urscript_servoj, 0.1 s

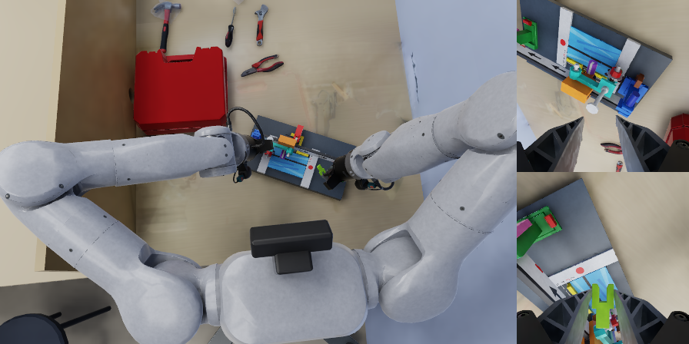R joints 52 -67 -96 -133 -59 4 -7, 282 -176 141, 15 33 -93, -65 74 16, 19. L joints -21 -45 35 -128 23 1 -39, 365 15 208, 36 -40 -84, 11 91 -39, 29. Camera 22 50 1057, 30 -3 -95, -10 -99 0
servoj([0.9022, -1.1636, -1.6747, -2.3174, -1.0302, 0.0755, -0.1209]) # right
rq_move(196) # right
servoj([-0.3748, -0.7913, 0.6070, -2.2380, 0.3938, 0.0262, -0.6859]) # left
rq_move(166) # left

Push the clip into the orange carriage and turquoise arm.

servoj([0.9189, -1.1537, -1.6525, -2.2797, -1.1483, 0.1223, -0.1748]) # right
rq_move(255) # right
servoj([-0.4055, -0.7296, 0.5630, -2.1695, 0.2161, -0.0894, -0.6932]) # left
rq_move(164) # left
